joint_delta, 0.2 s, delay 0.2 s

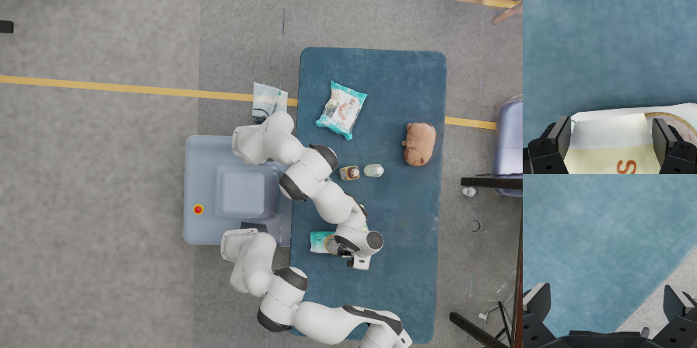R joints -24 5 0 -110 0 115 -110, 531 -484 302, 0 0 -100, 66 -75 0, 85. L joints -38 20 -7 -120 -29 150 27, 431 -214 130, -4 -36 -93, -100 3 3, 59. Camera -56 107 2014, 3 0 -100, 99 11 3

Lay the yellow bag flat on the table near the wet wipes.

R500500500500500500500501 L445546501565534524415460
